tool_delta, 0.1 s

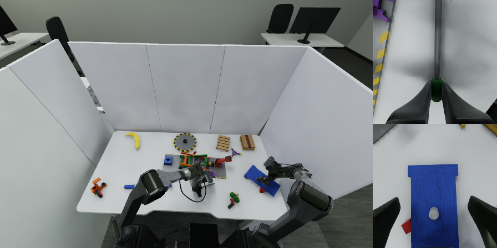R 457 863 394, -30 89 33, 74 0 67, 99. L 50 917 330, -3 100 -1, 28 0 -96, 15. Camera 944, 0 73 68, 100 0 0

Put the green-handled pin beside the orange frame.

R500500500500500500501 L500500502500501499485
